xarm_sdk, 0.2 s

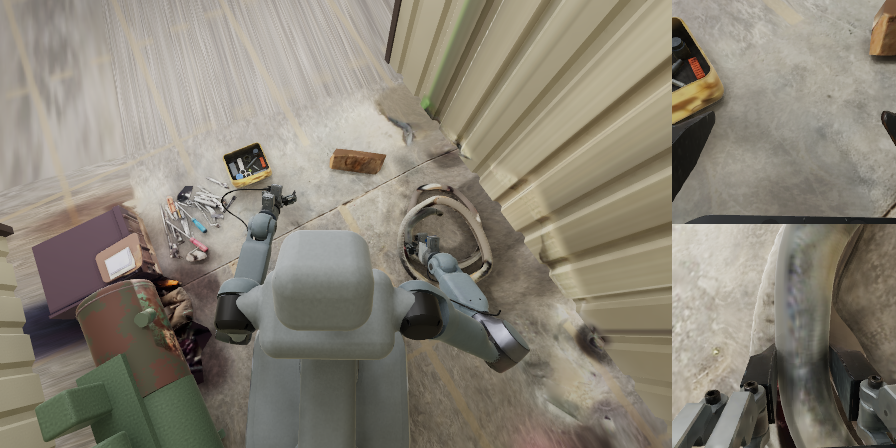R 333 -344 78, 50 23 -83, 16 -97 -17, 32. L 536 220 215, 79 -11 -60, -15 -99 -2, 101. Camera -47 -21 1514, 31 1 -95, 2 -100 0
right.set_servo_cartesian([333.4, -343.5, 78.1, -168.5, -31.7, 3.1])
right.set_gripper_position(271)
left.set_servo_cartesian([535.7, 219.6, 215.1, -178.6, -52.8, -9.8])
left.set_gripper_position(850)

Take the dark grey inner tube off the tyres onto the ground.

right.set_servo_cartesian([327.5, -346.1, 123.9, -169.1, -31.1, 0.5])
right.set_gripper_position(0)
